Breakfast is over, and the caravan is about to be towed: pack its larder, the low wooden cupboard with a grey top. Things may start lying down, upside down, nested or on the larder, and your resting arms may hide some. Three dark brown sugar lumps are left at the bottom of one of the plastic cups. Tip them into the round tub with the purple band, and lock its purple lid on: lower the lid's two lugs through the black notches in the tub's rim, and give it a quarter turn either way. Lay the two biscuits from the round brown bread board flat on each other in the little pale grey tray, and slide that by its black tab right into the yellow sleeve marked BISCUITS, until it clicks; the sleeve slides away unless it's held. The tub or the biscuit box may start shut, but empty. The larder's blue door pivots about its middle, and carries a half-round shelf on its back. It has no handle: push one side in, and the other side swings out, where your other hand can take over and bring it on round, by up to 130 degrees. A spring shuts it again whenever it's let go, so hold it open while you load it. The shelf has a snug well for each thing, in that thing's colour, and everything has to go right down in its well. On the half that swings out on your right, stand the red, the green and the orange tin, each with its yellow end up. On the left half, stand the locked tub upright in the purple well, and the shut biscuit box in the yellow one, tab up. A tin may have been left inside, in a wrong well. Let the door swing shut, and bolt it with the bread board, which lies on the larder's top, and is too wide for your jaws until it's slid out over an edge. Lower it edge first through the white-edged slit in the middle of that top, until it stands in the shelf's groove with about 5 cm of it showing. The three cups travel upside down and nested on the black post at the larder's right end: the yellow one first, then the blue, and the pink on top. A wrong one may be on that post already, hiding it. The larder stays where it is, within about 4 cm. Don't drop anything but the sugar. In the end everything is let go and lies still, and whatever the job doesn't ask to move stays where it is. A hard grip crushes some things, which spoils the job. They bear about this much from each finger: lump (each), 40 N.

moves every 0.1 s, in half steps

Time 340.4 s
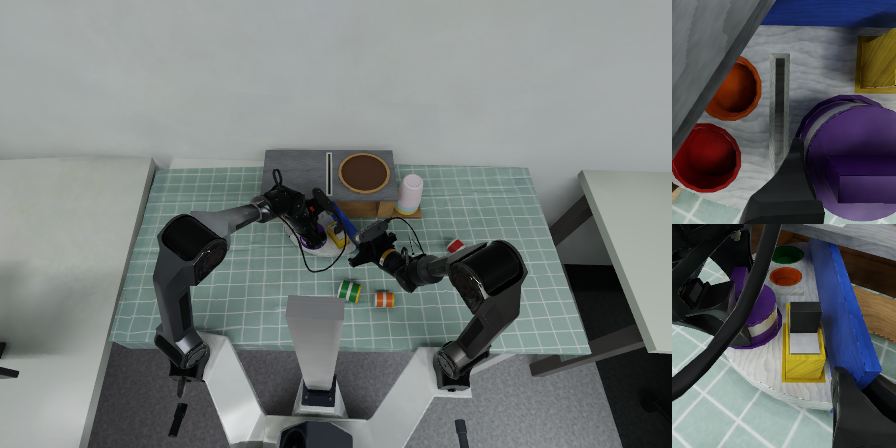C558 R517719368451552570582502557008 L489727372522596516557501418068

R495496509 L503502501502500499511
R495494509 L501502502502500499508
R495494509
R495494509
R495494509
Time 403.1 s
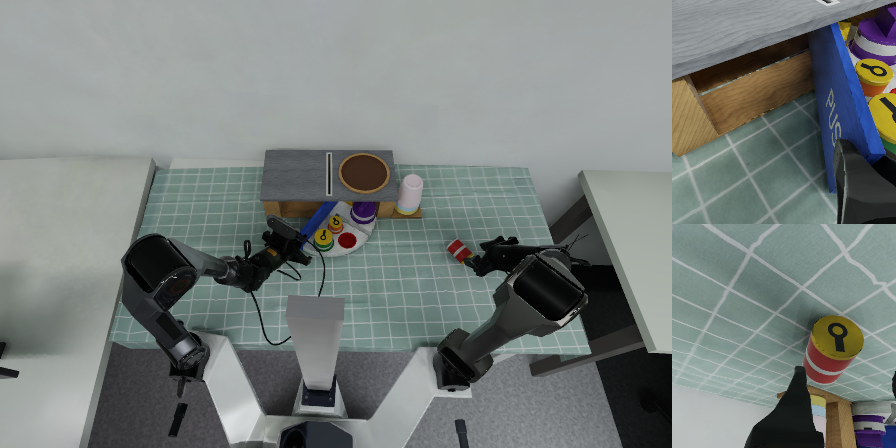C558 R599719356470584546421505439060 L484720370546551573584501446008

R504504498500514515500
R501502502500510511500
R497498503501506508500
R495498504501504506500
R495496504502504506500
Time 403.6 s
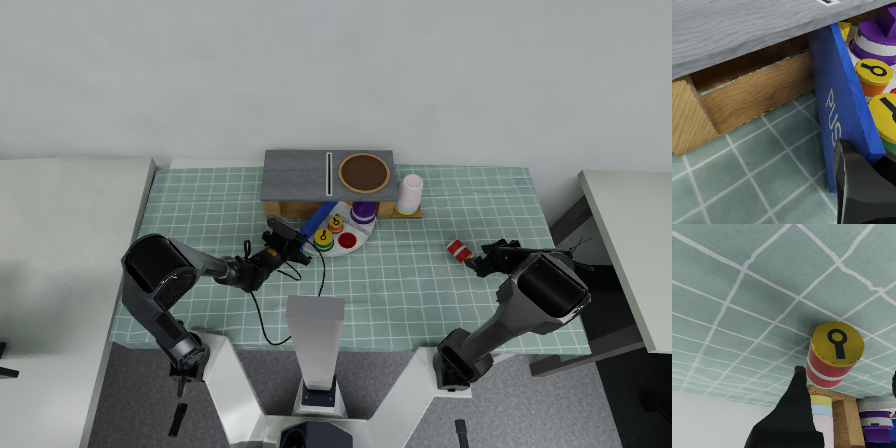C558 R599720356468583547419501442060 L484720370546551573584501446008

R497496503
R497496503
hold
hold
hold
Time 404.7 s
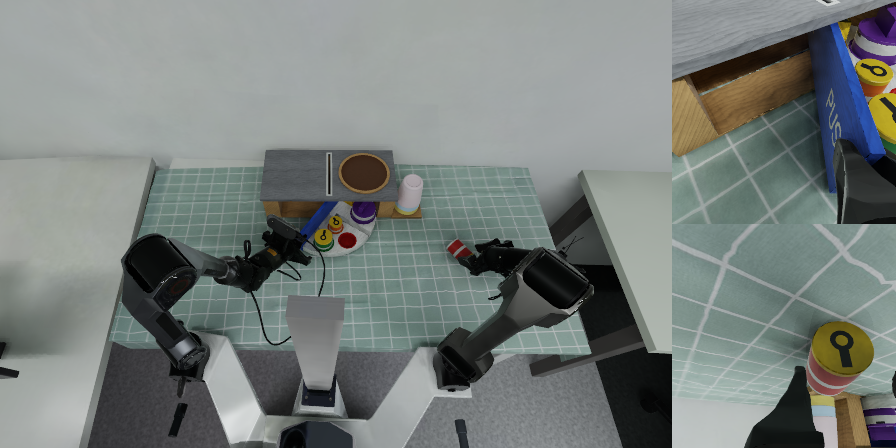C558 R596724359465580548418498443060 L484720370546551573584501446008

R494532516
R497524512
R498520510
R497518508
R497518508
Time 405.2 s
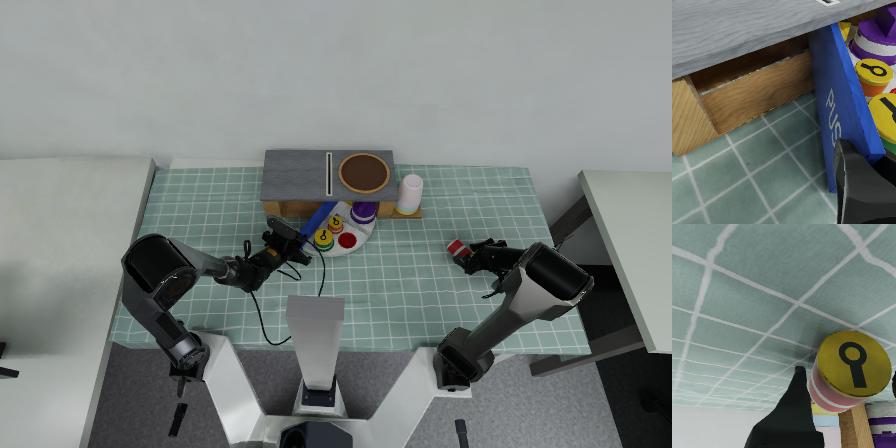C558 R595728361465580549418498443060 L484720370546551573584501446008

R497520508
R499516507
R500514504
R500514504
R502512504
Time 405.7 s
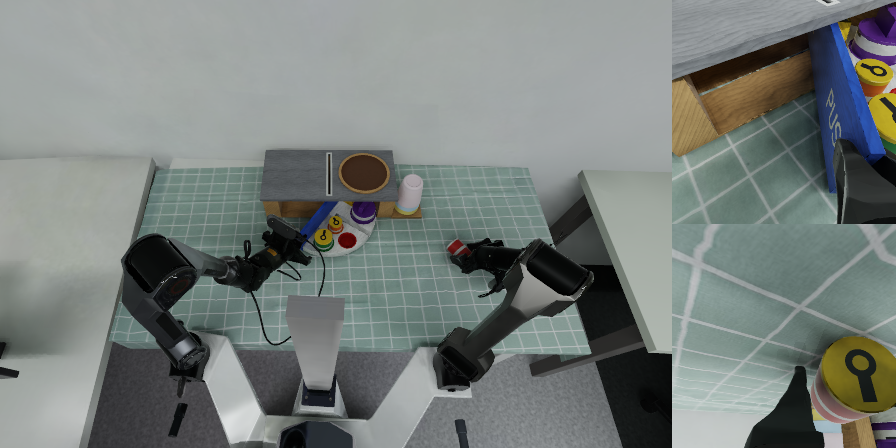C558 R594730363465580549418499444060 L484720370546551573584501446008

R501510502
R502508499
R502506499
R502506499
R504506498
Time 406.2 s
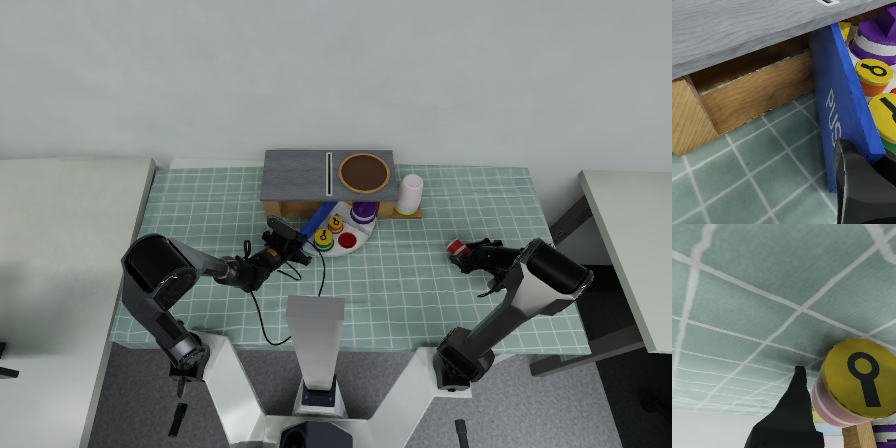C558 R594731363466580549418499443060 L484720370546551573584501446008

R502504499
hold
hold
hold
hold
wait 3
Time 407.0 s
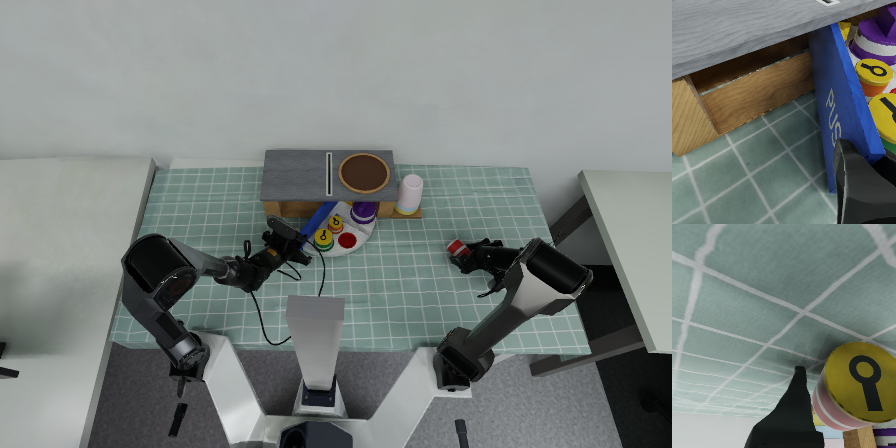C558 R594731363467581548418500443060 L484720370546551573584501446008

R500500500500500500460
R500500500500500500460
R500500500500500500460
R500500500500500500460
R500500500500500500460
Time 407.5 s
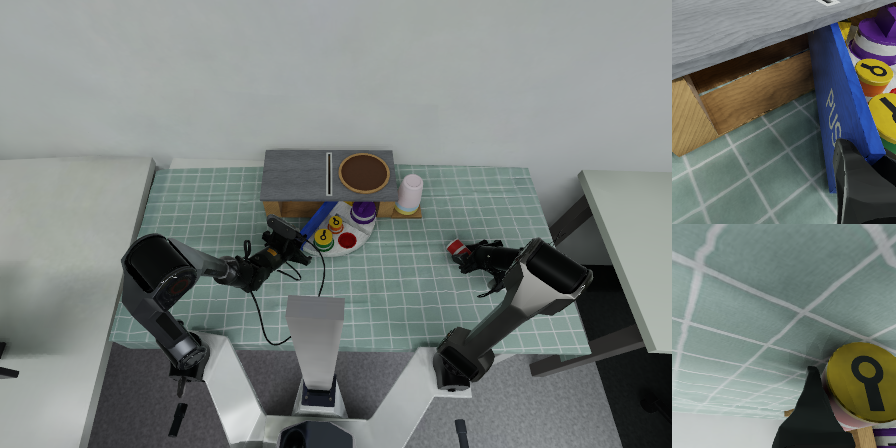C558 R594731363467581548418500443044 L484720370546551573584501446008

R500500500500500500460
R498480501502498499490
R494458501501494497490
R484454503502488490490
R477454508504484485490
R471464513509478481490
R466472512511476476490
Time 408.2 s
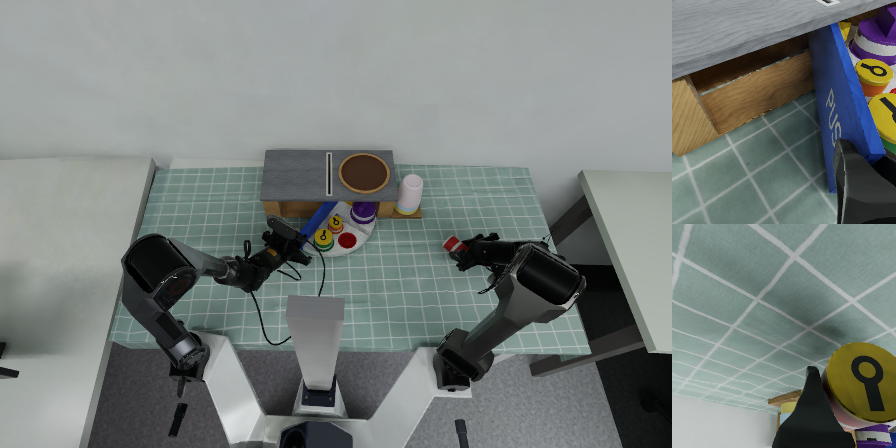C558 R590726363469583546424507435044 L484720370546551573584501446008

R465480510513472470490
R465484509514470468490
R464484507516468467490
R464484507516468467490
R466482508516468467490
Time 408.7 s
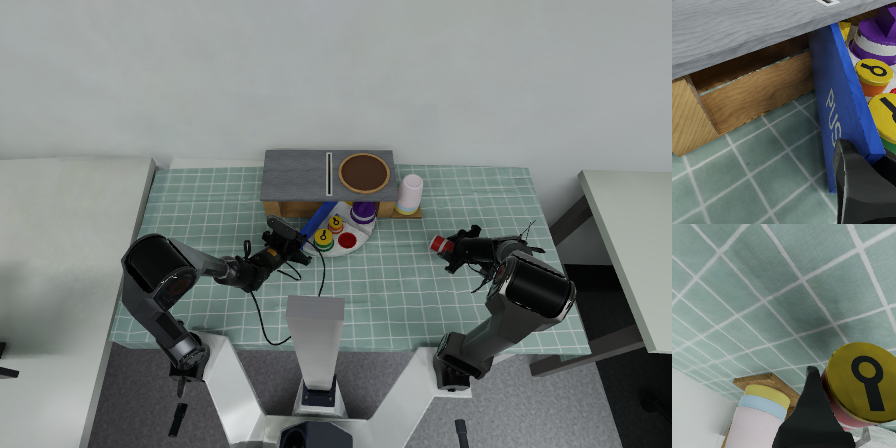C558 R581724364475585546444527421044 L484720370546551573584501446008

R466480508519470468490
R468478507519470468490
R467478505521470467490
R468476507522470469490
R470476506522470469490
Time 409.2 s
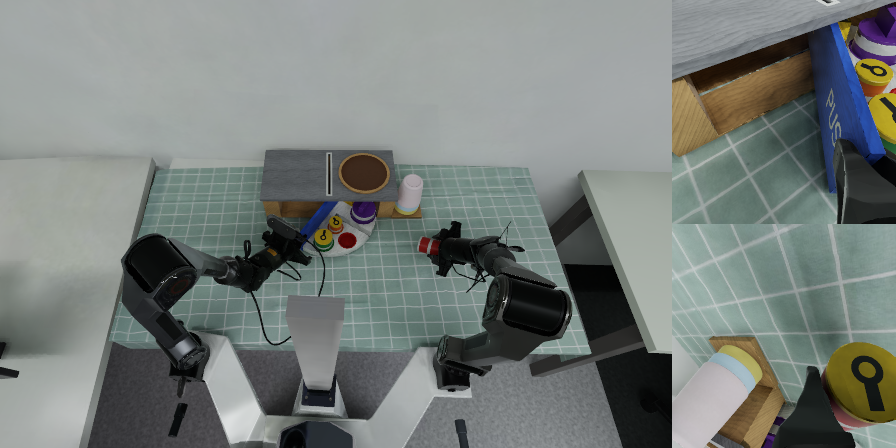C558 R572722364481584550472544415044 L484720370546551573584501446008

R471476508522472469490
R472476510522472471490
R474474511522472471490
R474474511522472471490
R475474513524472470490
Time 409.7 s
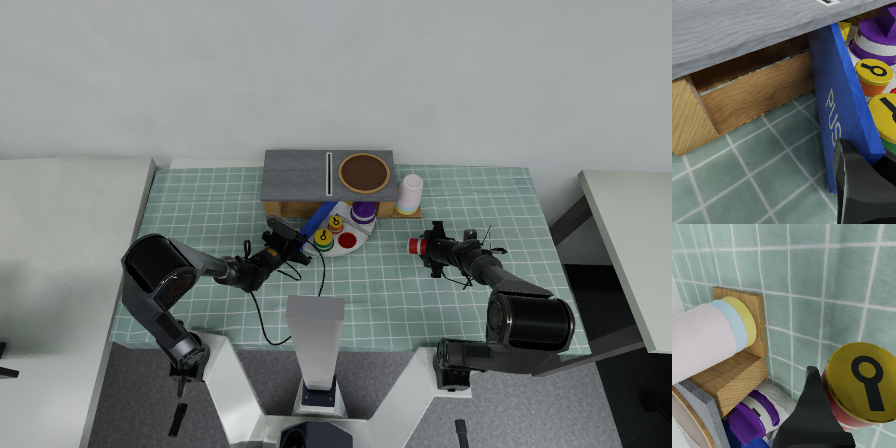C558 R564719364486581556501557418044 L484720370546551573584501446008

R473474514524472470490
R474474515523472468490
R473472518523472466490
R474472520524472466490
R473472523524470466490
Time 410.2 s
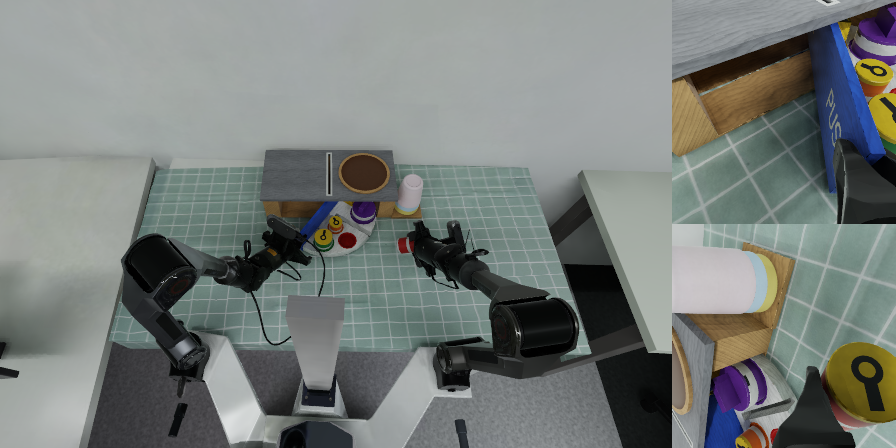C558 R557717365489577563531563429044 L484720370546551573584501446008

R473472524527470467490
R472472525528470469490
R468476527528472469490
R466478528526472469490
R463478526525472467490
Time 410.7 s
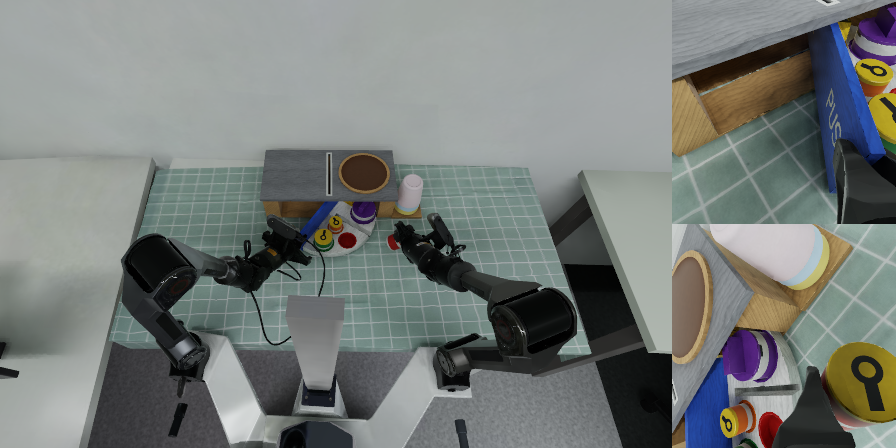C558 R549714368489569571559562448044 L484720370546551573584501446008

R462478527524472466490
R462478527524474466490
R461476530525476467490
R459472531528478469490
R455470532529476470490
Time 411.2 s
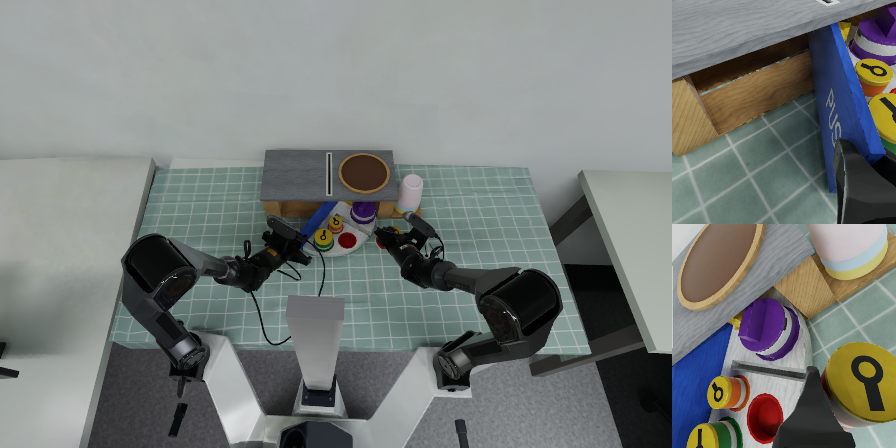C558 R540714370489563577581550470044 L484720370546551573584501446008

R452470531529476470490
R449472528529476470490
R444472526530476468490
R443470524530476470490
R441470521530476470490
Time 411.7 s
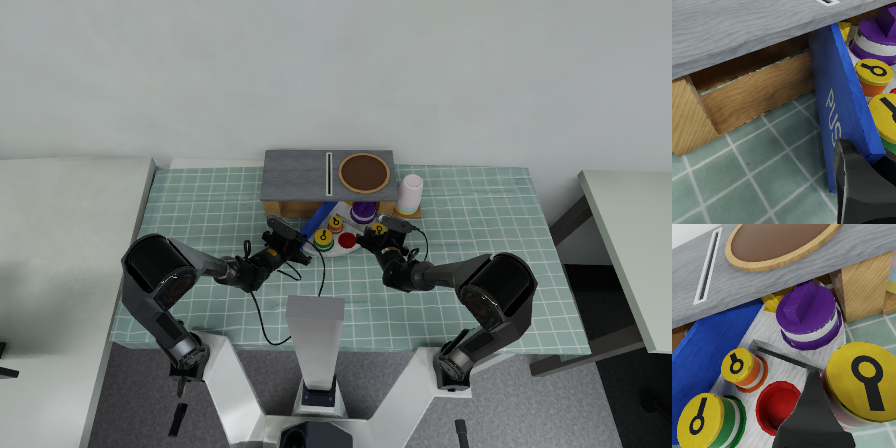C558 R529714372487555583594533493044 L484720370546551573584501446008

R442470516531478471490
R438470513531478471490
R439468511532480473490
R457470512525486483490
R463472509522488486490
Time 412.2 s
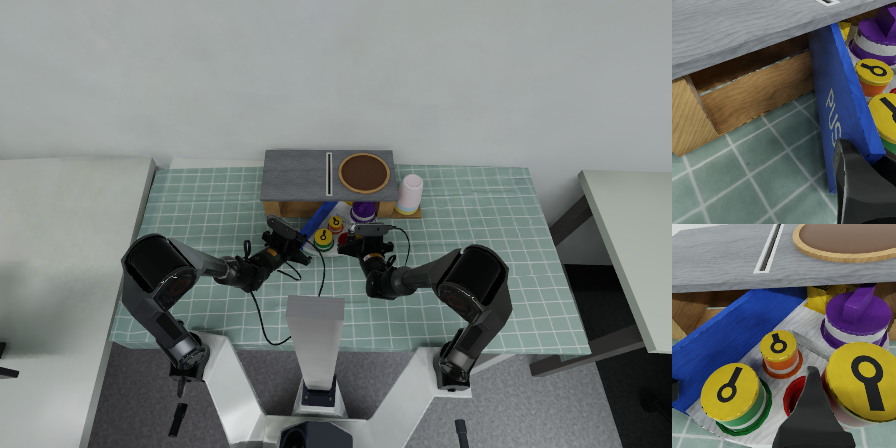C558 R519713371483546587598513513044 L484720370546551573584501446008

R466474508521490489490
R465476509522490491490
R473474509519494494490
R479478511516496497490
R481484510513496501490
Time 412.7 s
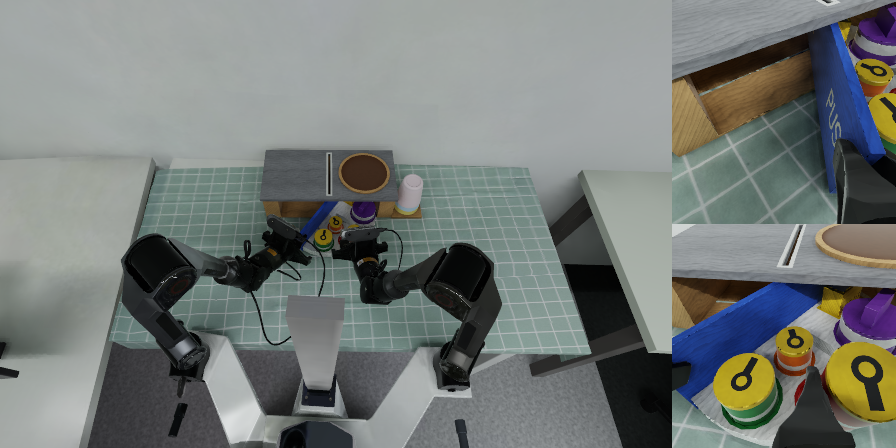C558 R515714370481542589598504518044 L484720370546551573584501446008

R482488510513496501490
R481488510512496502490
R480490509512496502490
R484486509512498503490
R485480511511498506490
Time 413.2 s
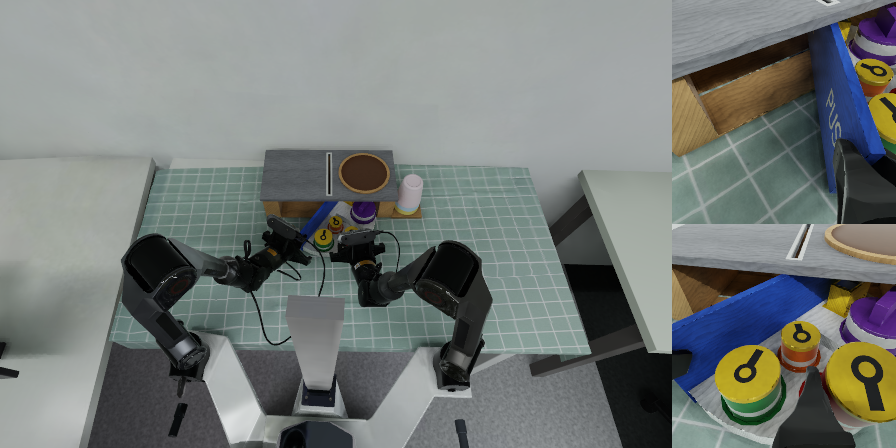C558 R514716370481540590598501521044 L484720370546551573584501446008

R487482510507500506490
R489482509507500506490
R489482509507500506490
R489482509507500506490
R491484508506500504490
R493486505505500502490
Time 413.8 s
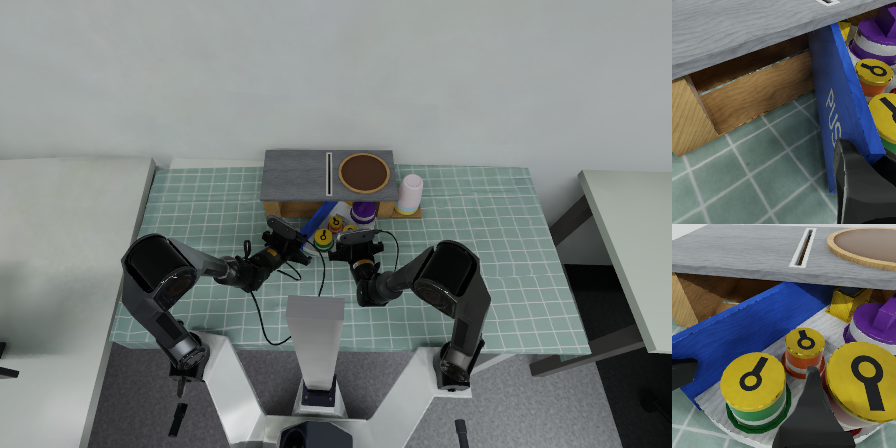C558 R513715371480538590598502521044 L484720370546551573584501446008

R497490503
R498494501
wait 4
R502504499
R503512501
R503512501
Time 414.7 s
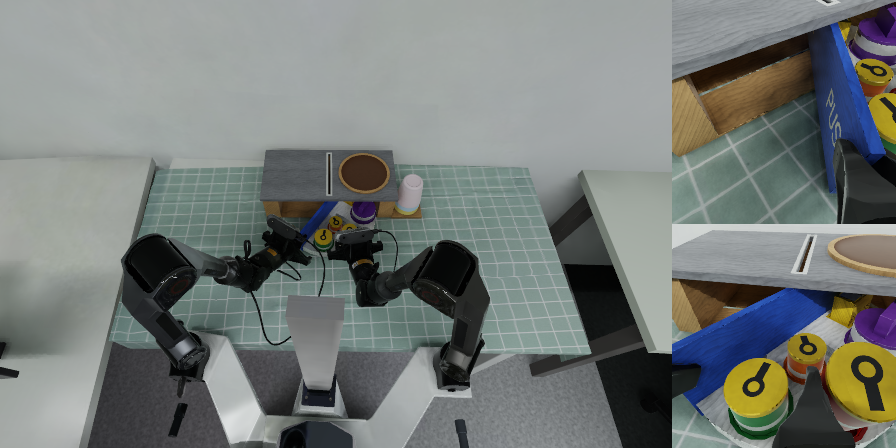C558 R512714372480536591598502521044 L484720370546551573584501446008

R502518499497498499490
R502520499
R504518498
R506514498
R508510499
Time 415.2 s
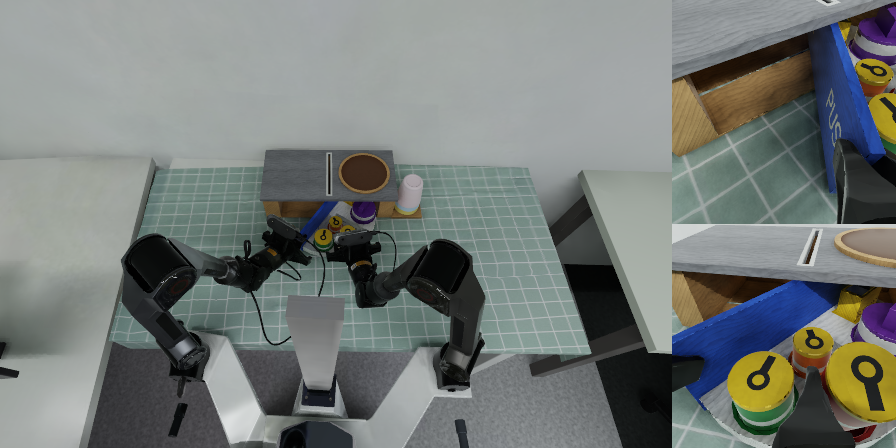C558 R511716371478536591597502522044 L484720370546551573584501446008

R508510499
R508510499
R508510499
R508508499
R506506499
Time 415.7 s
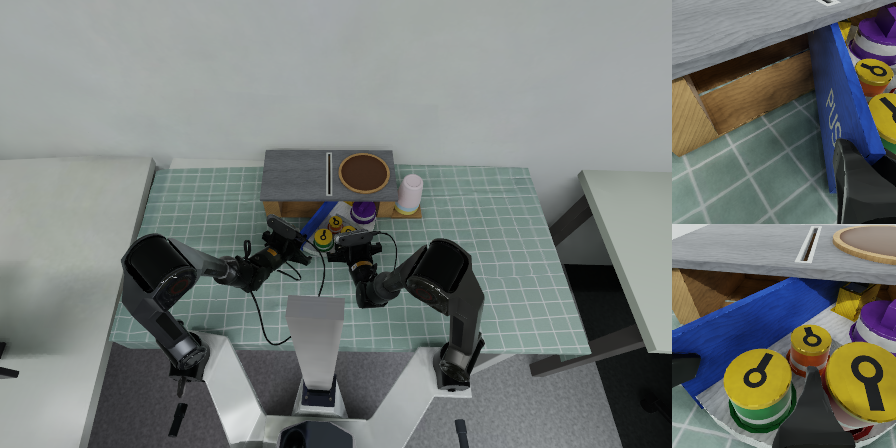C558 R511717371479537591597502522044 L484720370546551573584501446008

R504504498
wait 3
R500500496
R501502491
R502502488
R503500488
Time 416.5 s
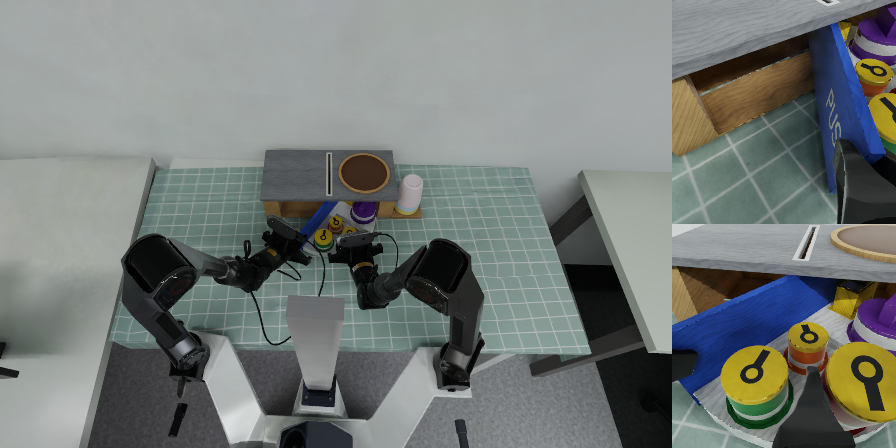C558 R512717371479536591598502522044 L484720370546551573584501446008

R503504492493502499490
R503510497486502497490
R501512497481500495490
R500516500476500495490
R497516499476500495490
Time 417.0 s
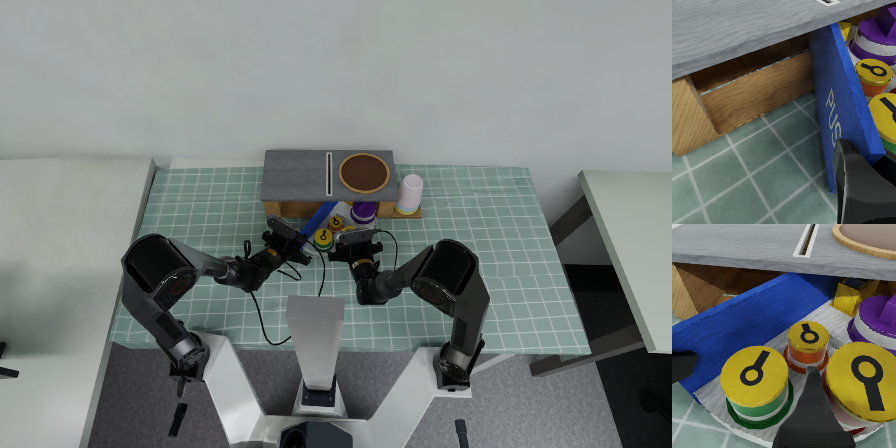C558 R512717371480542588598502522044 L484720370546551573584501446008

R498518501476500495490
R498518501476500495490
R498516501477500497490
R498514501477500497490
R497514503477500497490
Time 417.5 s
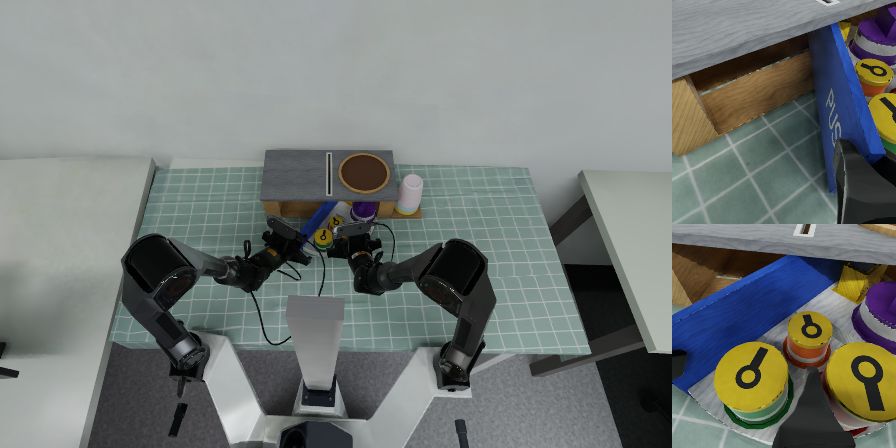C558 R512720373481553583598501521044 L484720370546551573584501446008

R498510501482498499490
R499506498487498501490
R498502496492500501490
R498502496
R498502496
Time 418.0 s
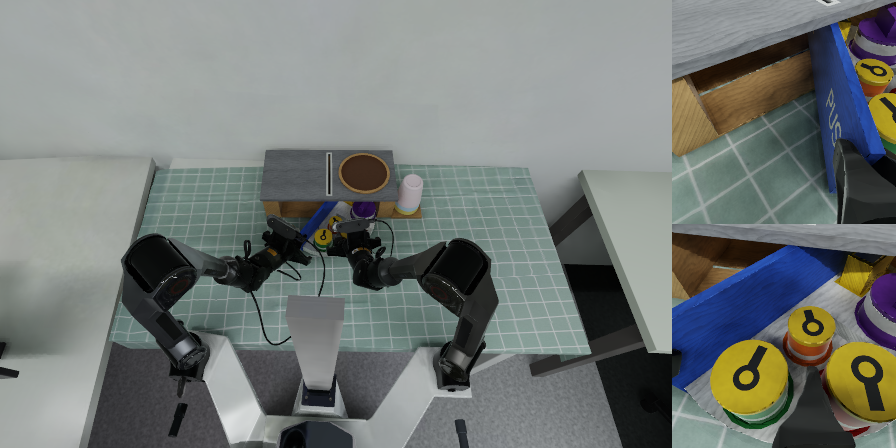C558 R512720373482557580598501522044 L484720370546551573584501446008

R498502496
R498502496
R498500496
hold
hold
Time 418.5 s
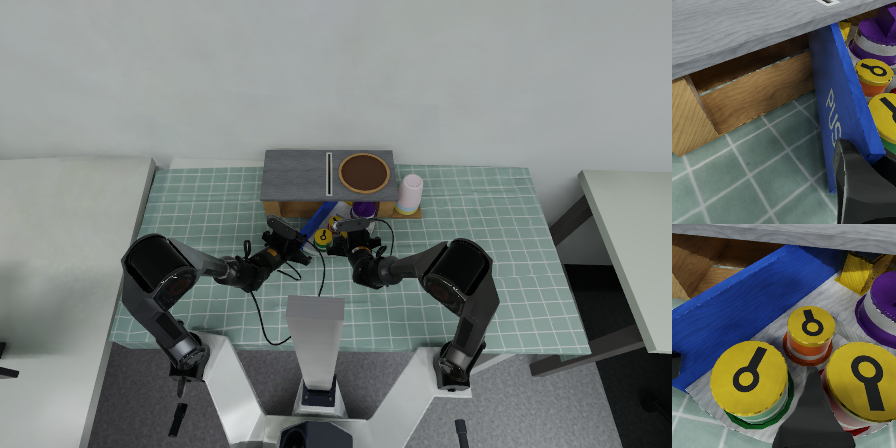C558 R512720373482558579598502521044 L484720370546551573584501446008

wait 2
R498506501
R497510503
R497510503
R497510503
R497510503
R497510503
R496510502502498499514
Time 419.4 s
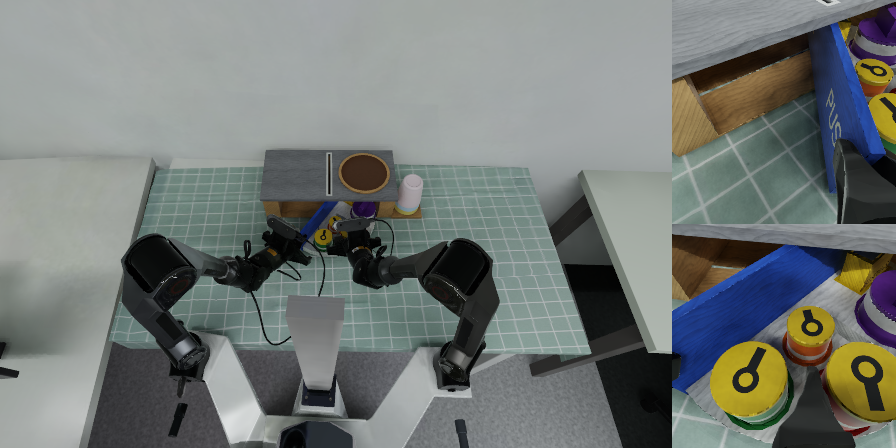C558 R512721373482559579598503521044 L484720370546551573584501446008

R496508502502498499511
R499506503502498499508
hold
hold
hold
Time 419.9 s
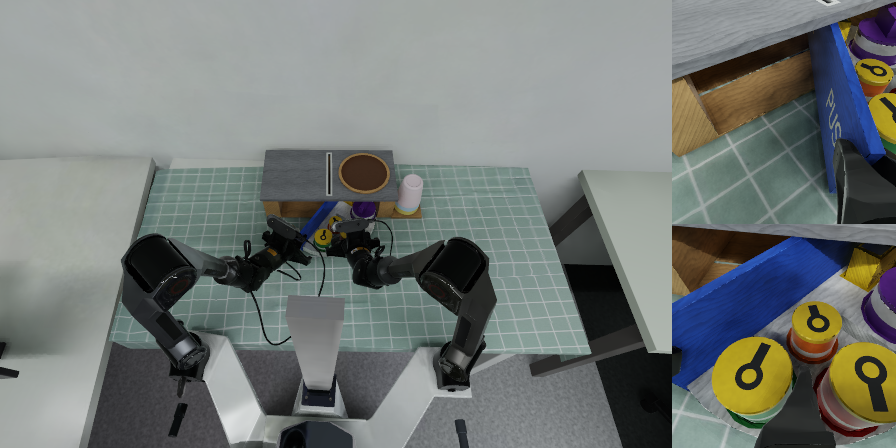C558 R511722373481559579597503522054 L484720370546551573584501446008

R507484486
R509472470
R510458463
R508450462
R505434472 L500500500500500500513
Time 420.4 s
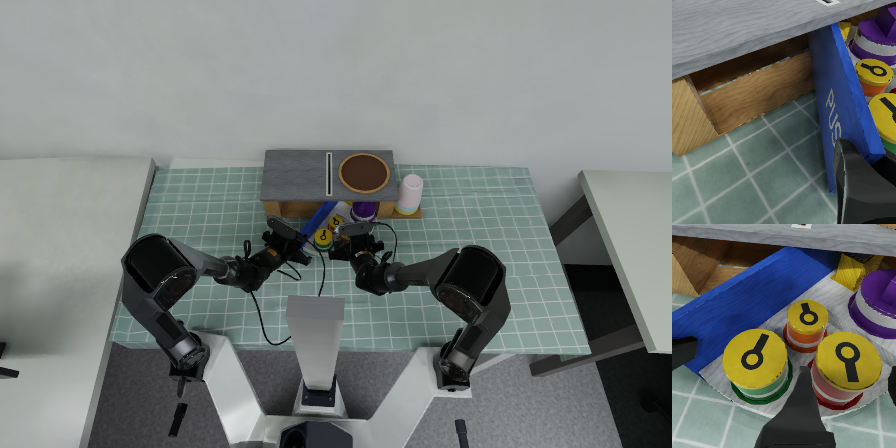C558 R513716368481558579598502521054 L484720370546551573584501446010

R502420480 L500500500500500500513
R501420508496494502500 L492488486499500498507
R496424532495488504500 L484476472
R490444533496486506500 L484474472
R485458546497482508500 L488470477502496495500
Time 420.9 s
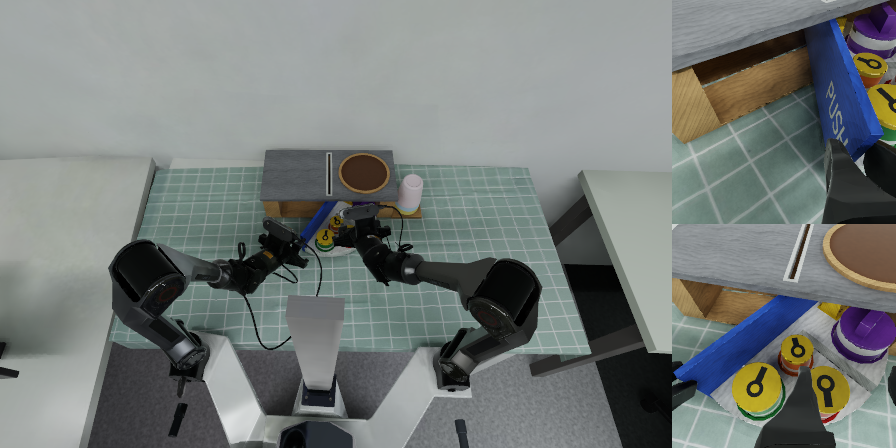C558 R515703372480559578597502524054 L482718366545553572585499447020

R478464561496476511500 L493466483502494490500
R476466571497472512500 L494464485502492488500
R479470574498468512500 L499460492501488482504
R484476574498466512500 L506460493499488478500
R485478561499468509500 L510466493498490481500
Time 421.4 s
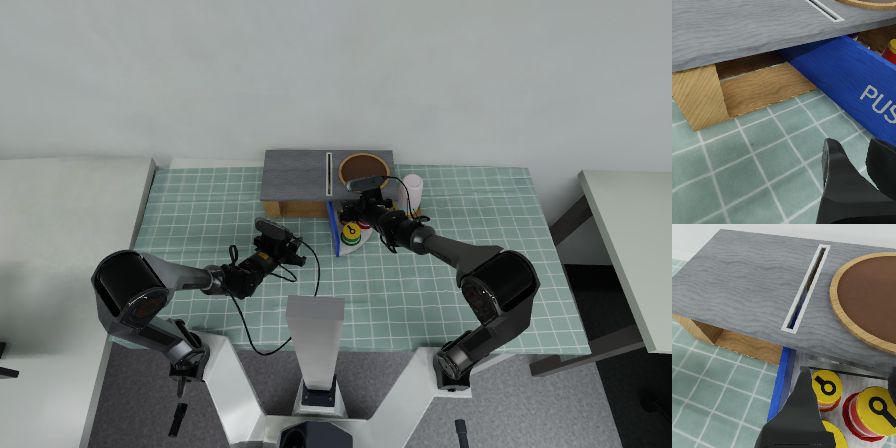C558 R515699387465559572592510537054 L480713365543550575589491455023

R492476562499466509500 L516464497499488477500
R498474566502464510500 L520460502497486473500
R499474559501468508500 L523456503499486472500
R502474560504468509505 L524452505498486470507
R506474565502466510505 L523454503498486470507
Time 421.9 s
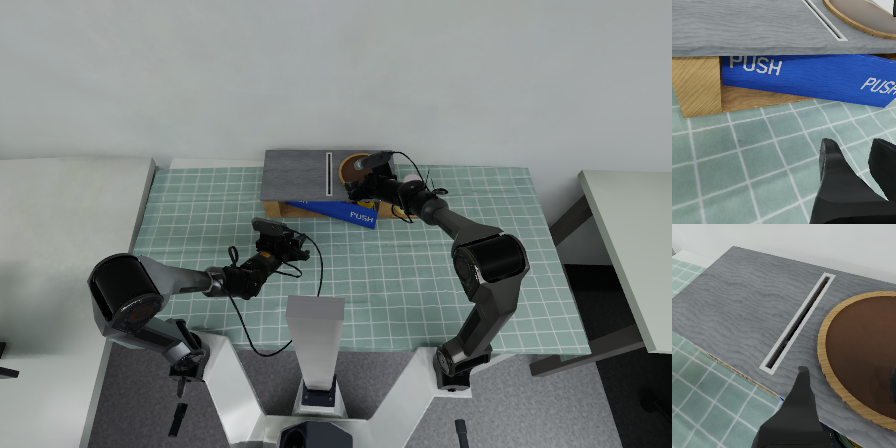C558 R517697400451558565585514552056 L482710365542548577591477465027

R504476561502468510500 L521456504498486470500
R504480566502468510508 L522456501498486470500
R501486569501468508508 L522454501497484468500
R498486562501470508500 L520454502498486470500
R500490556499472509505 L516460502502490480500
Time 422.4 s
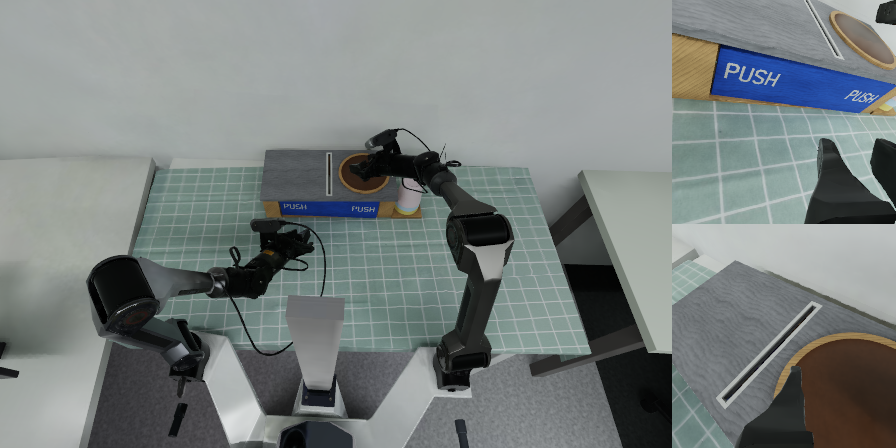C558 R521696418436554554572518567067 L485705365540546579588457480030

R500492550499474509505 L512466503505496487500
R498492542499476507500 L510470502509500492500
R498490531499480507500 L508470503510502493500
R497488523498484505500 L508472503509502496500
R496488517500486504500 L509474501509502496500
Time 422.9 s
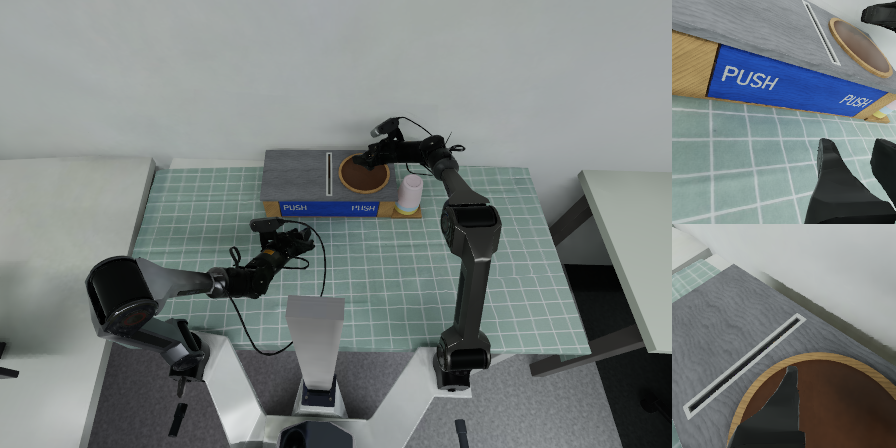C558 R522698427428553546563521574070 L486704365541545580587454481030

R496488515500486504500 L507478501507502497500
R496488511500488504500 L505484502506502499500
R495488509499488503500 L503490501
R495488509499490503500 L503496501
R495486509499490503500
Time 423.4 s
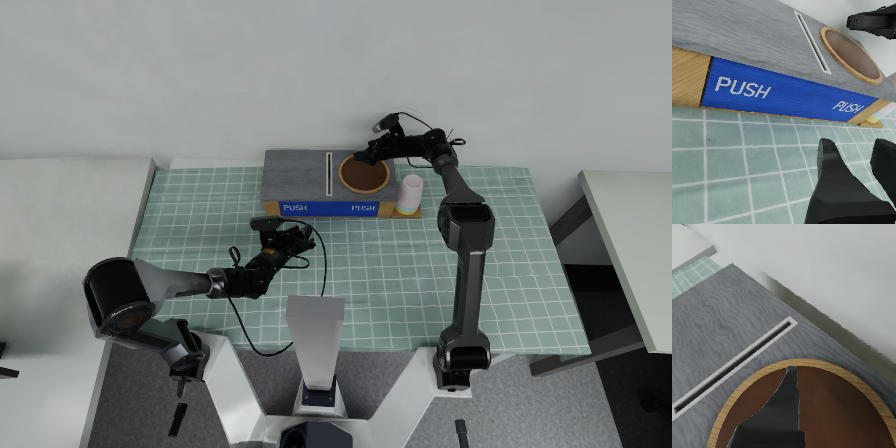C558 R523699431426553542559522577070 L486701366542542581586454479030

R495486504500490504500
R495486498502492504500
R495484493502494504500
R493484494
R492482492501494502500
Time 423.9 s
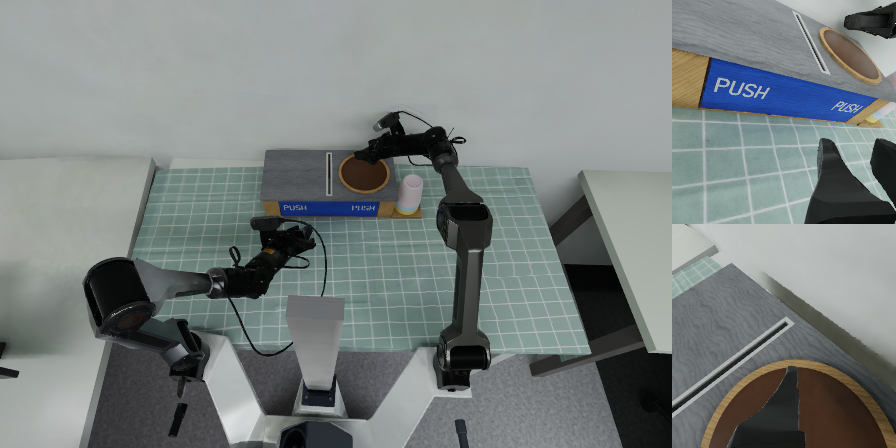C558 R523699432425553540558523578070 L486701366542542581586454479030

R492482492501494502500
R493484494
R497492497
R497494499
hold
